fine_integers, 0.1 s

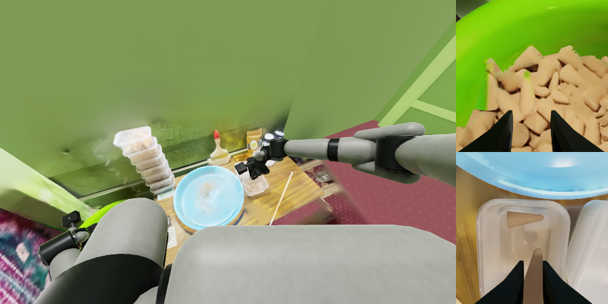R 473 -57 417, -6 16 -98, 93 38 0, 14. L 239 603 355, 41 34 -84, 65 -76 1, 28. Base. Camera 64 59 1003, 71 1 -71, 0 -100 -1
47299,-5674,41696,-16681,-24877,-1500,1371,23907,60329,35527,-26699,-10012,-7840,2817,0,0,0

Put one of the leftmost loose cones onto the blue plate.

47519,-6431,41609,-16559,-25035,-1424,1171,23954,60246,35433,-26701,-9992,-7853,2878,-31,-2,-1
